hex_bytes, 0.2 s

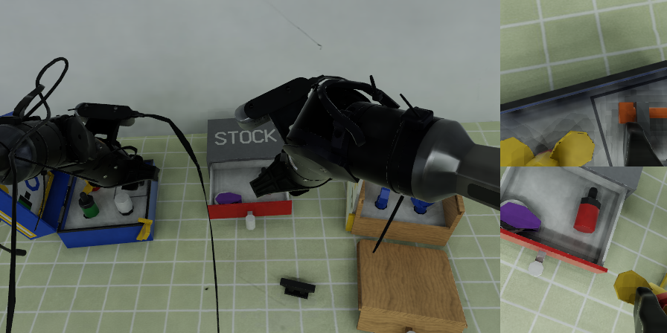R 56 421 370, 0 84 54, 91 -23 35, 19. L -219 522 455, 9 86 49, 98 0 -18, 29. Camera 581, -3 74 67, 100 4 0

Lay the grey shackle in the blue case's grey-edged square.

6A75D989A86877D942DA27FD8037FA800800800C0A
